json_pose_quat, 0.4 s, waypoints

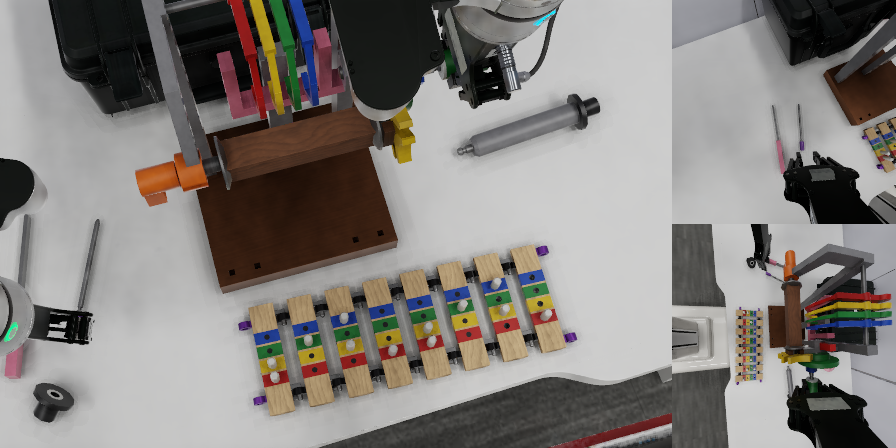R 403 -104 251, 25 -3 -97, 97 0 25, 20. L 348 251 59, 17 -7 -98, -36 -93 0, 28. Camera 110 69 822, 32 -9 -94, -27 -96 0
{"right": {"position": [0.403, -0.104, 0.251], "rotation": [0.101, 0.702, 0.701, 0.080], "gripper": 0.020}, "left": {"position": [0.348, 0.251, 0.059], "rotation": [0.019, 0.979, -0.184, 0.088], "gripper": 0.028}}

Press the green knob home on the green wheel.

{"right": {"position": [0.404, -0.101, 0.251], "rotation": [0.106, 0.702, 0.700, 0.077], "gripper": 0.007}, "left": {"position": [0.348, 0.252, 0.060], "rotation": [0.019, 0.979, -0.185, 0.088], "gripper": 0.029}}
